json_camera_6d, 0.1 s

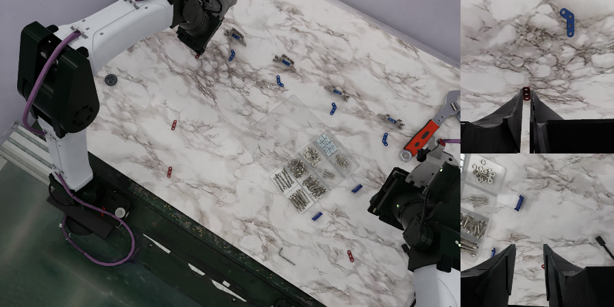R 321 100 636, 20 -24 95, 90 43 -8, 30. L -74 -266 764, 20 -9 98, 78 62 -10, 8. Camera 770, -1 -19 -98
{"right": {"position": [0.321, 0.100, 0.636], "rotation": [0.384, -0.872, -0.304, 0.901, 0.425, -0.082], "gripper": 0.030}, "left": {"position": [-0.074, -0.266, 0.764], "rotation": [0.595, -0.780, -0.195, 0.779, 0.619, -0.097], "gripper": 0.008}}

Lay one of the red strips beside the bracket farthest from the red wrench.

{"right": {"position": [0.321, 0.100, 0.636], "rotation": [0.384, -0.872, -0.304, 0.901, 0.425, -0.082], "gripper": 0.030}, "left": {"position": [-0.040, -0.291, 0.772], "rotation": [0.482, -0.829, -0.283, 0.845, 0.526, -0.101], "gripper": 0.000}}
